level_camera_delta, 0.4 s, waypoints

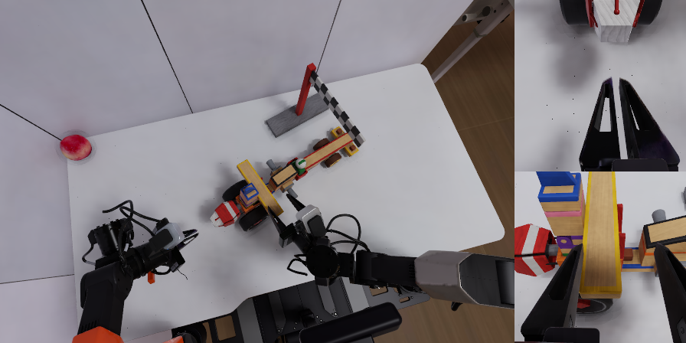R 51 659 111, -56 29 77, 83 16 54, 52. L -157 708 44, 64 64 43, 57 -2 -82, 6. Camera 823, 0 96 28, 100 0 0

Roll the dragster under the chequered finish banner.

R633526563492497484501 L500500500500500500499
